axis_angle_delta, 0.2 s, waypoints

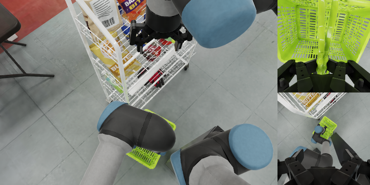R 332 -245 1194, -1 1 -100, -64 -77 0, 85. L 276 -206 355, -29 -7 -96, 36 -93 -4, 0. Camera 152 1 1652, 26 -25 -93, -70 -71 -1

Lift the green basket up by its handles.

right position: 0.0 0.0 0.0
left position: -3.9 2.1 1.0; rotation: 0.46 0.70 0.54 14.8; gripper: 0.0
